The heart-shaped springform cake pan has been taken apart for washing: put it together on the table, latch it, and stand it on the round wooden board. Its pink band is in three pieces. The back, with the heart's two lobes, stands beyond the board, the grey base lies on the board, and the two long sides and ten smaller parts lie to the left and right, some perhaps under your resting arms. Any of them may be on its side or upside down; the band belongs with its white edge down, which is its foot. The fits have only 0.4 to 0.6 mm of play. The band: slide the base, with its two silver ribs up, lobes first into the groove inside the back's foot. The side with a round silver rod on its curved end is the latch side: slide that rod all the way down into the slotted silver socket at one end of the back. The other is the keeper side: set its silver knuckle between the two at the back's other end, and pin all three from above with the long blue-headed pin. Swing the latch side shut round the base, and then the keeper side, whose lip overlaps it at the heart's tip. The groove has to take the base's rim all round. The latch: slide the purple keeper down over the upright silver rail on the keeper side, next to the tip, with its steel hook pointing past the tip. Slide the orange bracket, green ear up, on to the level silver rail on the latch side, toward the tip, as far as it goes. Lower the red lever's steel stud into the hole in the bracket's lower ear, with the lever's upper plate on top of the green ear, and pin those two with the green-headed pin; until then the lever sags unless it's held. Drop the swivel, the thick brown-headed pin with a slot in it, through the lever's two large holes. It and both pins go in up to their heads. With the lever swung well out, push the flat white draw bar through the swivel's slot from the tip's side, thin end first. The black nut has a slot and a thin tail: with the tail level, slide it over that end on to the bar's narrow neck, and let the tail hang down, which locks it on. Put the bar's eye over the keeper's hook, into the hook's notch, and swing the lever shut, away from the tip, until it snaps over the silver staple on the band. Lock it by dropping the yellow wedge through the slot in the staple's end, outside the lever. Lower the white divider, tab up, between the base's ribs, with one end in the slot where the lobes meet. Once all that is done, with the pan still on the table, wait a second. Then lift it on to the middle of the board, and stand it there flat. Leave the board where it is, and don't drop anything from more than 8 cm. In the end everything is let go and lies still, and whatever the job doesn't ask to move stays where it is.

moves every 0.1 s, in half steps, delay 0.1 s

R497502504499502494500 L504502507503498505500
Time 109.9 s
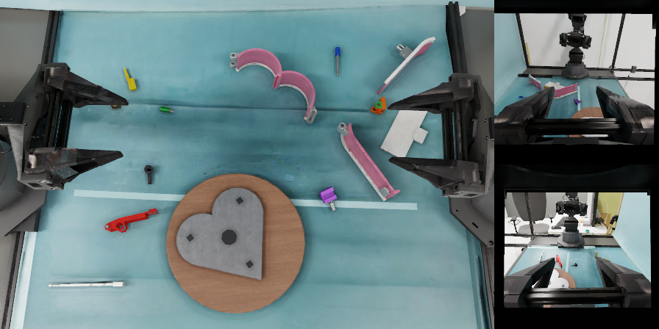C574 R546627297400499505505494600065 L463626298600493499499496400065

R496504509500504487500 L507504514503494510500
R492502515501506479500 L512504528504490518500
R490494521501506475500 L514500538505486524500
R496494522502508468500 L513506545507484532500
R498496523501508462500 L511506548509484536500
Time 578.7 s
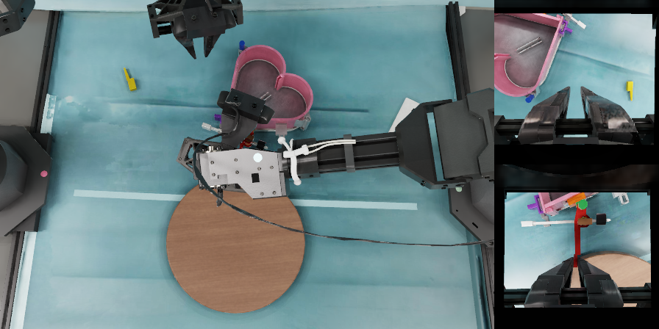C574 R495694304511595530593500464005 L483679350504591458402495481016

L539512471466530495500
L542512468468532494500
L530502476479522495500
L529500472481520494500
L528500470480522492500
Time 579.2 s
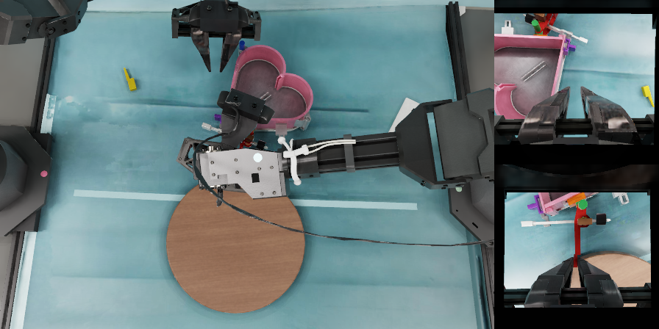C574 R495694304511595530593500464005 L489683347497581441400495499016

L528502470481522494500
L525500474486518494500
L522496478490514494500
L519494479493512495500
L517492480493512495500
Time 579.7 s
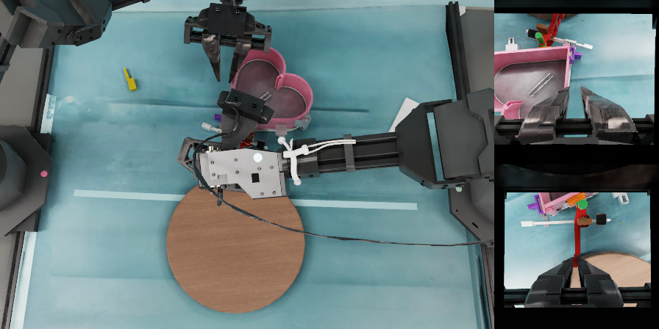C574 R495694304511595530593500464005 L493687343492574433401499510016

L517492480493512495500
L518492478493512495500
L518494478494510496500
L515494477496508497500
L515494477498506496500
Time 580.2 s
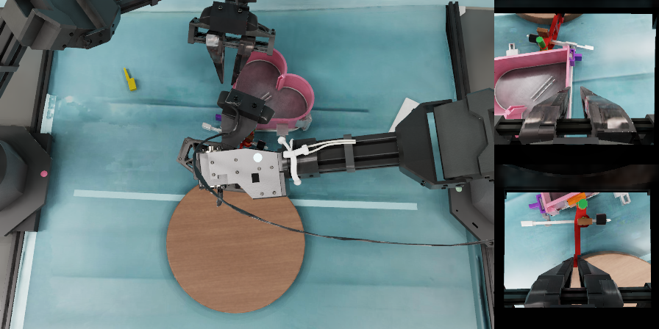C574 R495694304511595530593500464005 L494687343490571430401501515015

L513494478499506498500
L513492478499506498500
L513494478499506498500
L513494478499506498500
L513494478
L511494481
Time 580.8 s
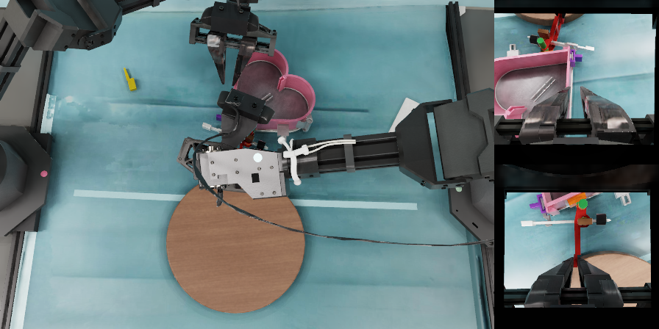C574 R496694304511595530593500464005 L494687342490571430401502516015

L508496485
L508496485
L506496486
L505496488
L504498491
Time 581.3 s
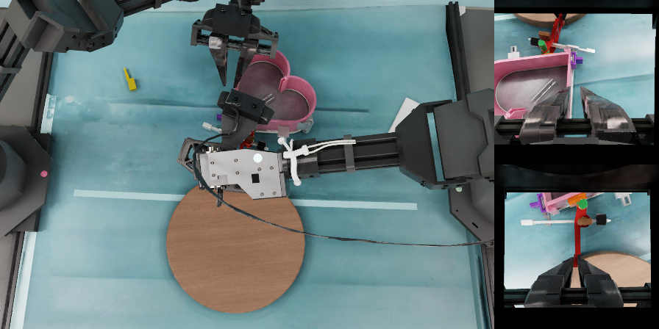C574 R496694304511595530593500464005 L495687341489571430401502517015

L504498491
L504498491
L504498491
L504498494
L504498494
L504498494
L504498494
L504498494
L504498494
L504496496
L504498494
L504498494
L503498496
hold
L492498515
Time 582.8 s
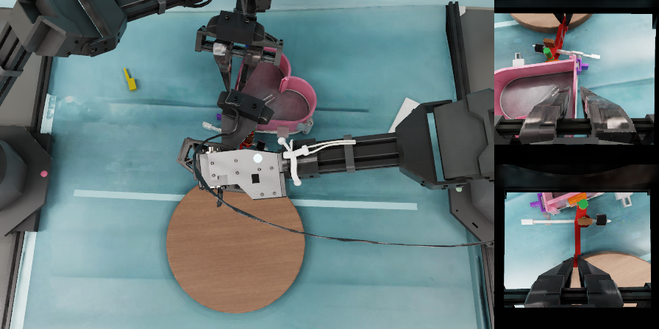C574 R495694304511595530593501464005 L497687336487570430402503521014

L488496526502494499500
L488496526503494501500
L491496518
L496494506
L499496498
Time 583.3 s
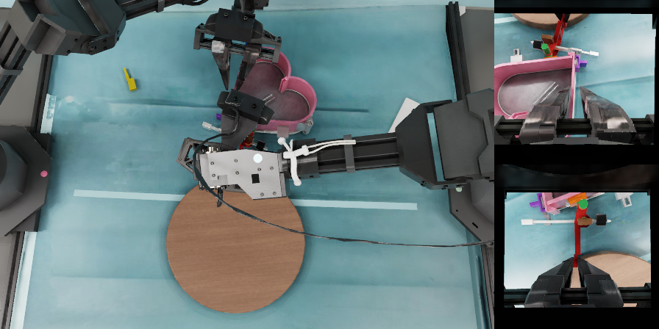C574 R495694304511595530593501464005 L496687339489571430402502518014

L499496498
L499496498
hold
hold
hold
hold
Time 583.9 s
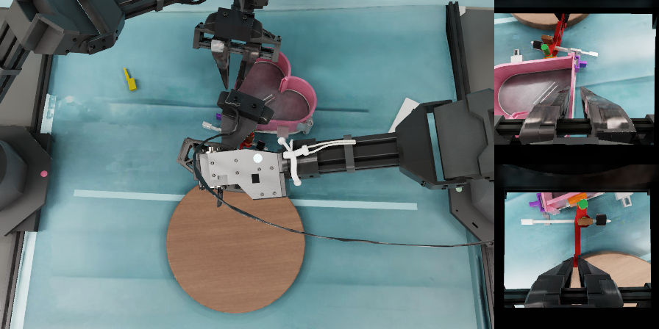C574 R495694304511595530593501464005 L496687339489571431402502518014

hold
L504502498498506501500
L508506498498512501500
L508508498498510501500
L504512496498506501500
L504516489
L500520487
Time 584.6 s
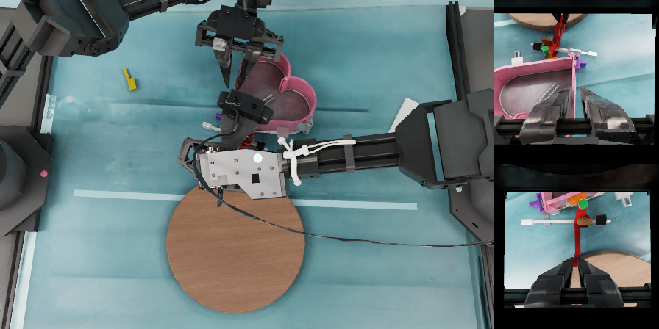C574 R495694304511595530593501464005 L496686340486571431402502521014

L500522487
L500516487
L500514487
L500512487
L500510487
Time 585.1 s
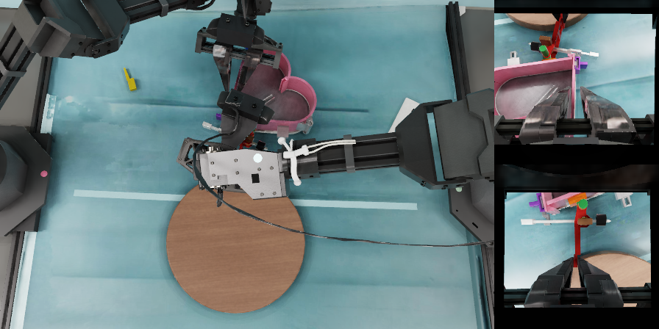C574 R495694304511595530593500464005 L496690338486570430402501521014

L501508488
L501508488
L502504490
L501502493
L502500495
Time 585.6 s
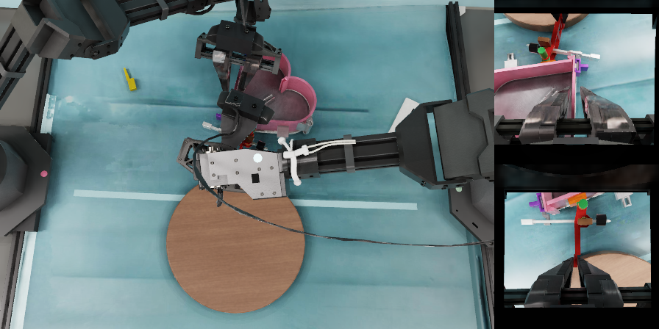C574 R495694304511595530593500464005 L496691336486570430402501521014

L502500495
L502500495
L502500495
hold
hold
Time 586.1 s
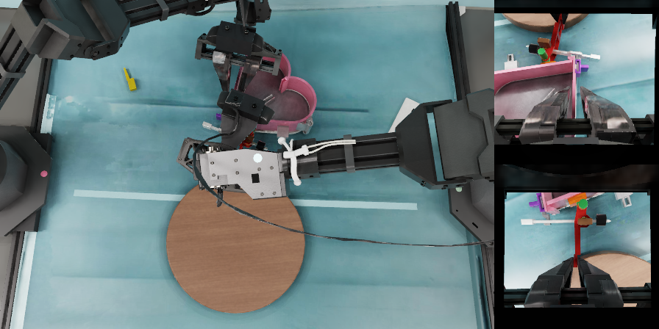C574 R495694304511595530593500464005 L496691336486570430402502522014

hold
hold
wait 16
L500500500502500499492
L500500500502500499492
hold
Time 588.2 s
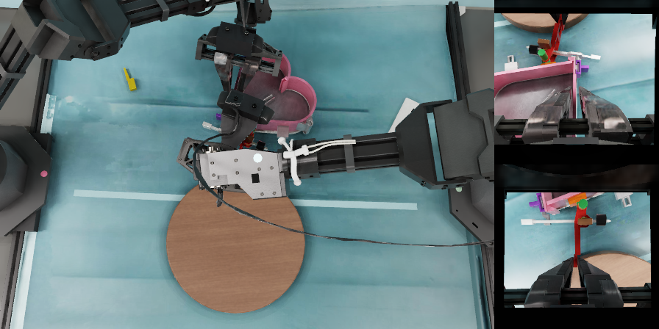C574 R495694304511595530593500464005 L496691336486571431403502522007

hold
hold
hold
L497502499498500501496
hold
hold
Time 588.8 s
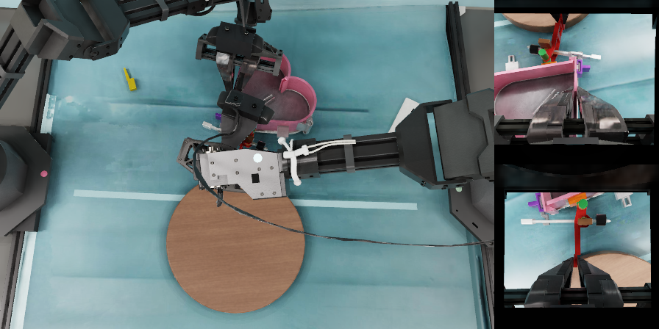C574 R495694304511595530593500464005 L496691336486571431403502522003

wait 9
R501500502
R499498503498502501496
R499496503
R499498503496502502496
R499496503
R499496503495504503496
R500494504495504503496
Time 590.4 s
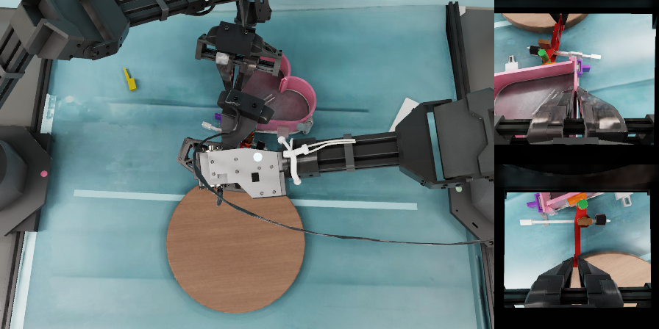C574 R495694304511595529593500464005 L496691336486571431403502522003

R498492505495504503496
R500492504495504503496
R500490504495504503496
R497490504495504503496
R500490504
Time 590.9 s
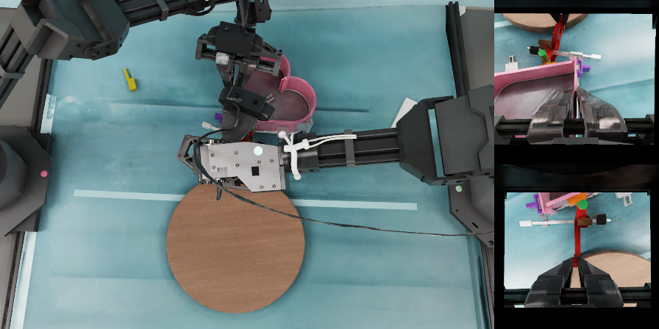C574 R495694304510596526593500462005 L496691336486571431403502522003

R497490504
R497490504496504502496
R497490504495504503496
R497490504495504503496
R499492503497500504496
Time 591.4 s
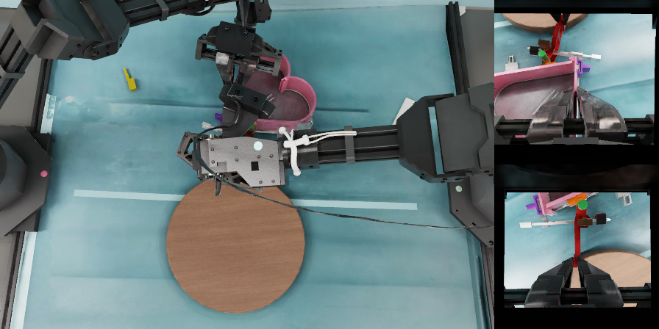C574 R495693304511597524592499461005 L496691336486571431403502522003

R501490502499498503496
R508492498498488501496
R512492496498478501496
R517492494500472500496
R520492495501470502496
